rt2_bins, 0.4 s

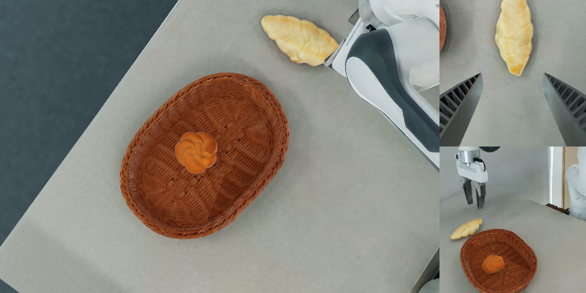R 488 -255 128, 16 1 -99, 7 -100 0, 83. Camera 434 210 1285, 11 -15 -98, -82 -57 0

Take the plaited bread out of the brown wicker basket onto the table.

1 128 128 128 128 128 128 0
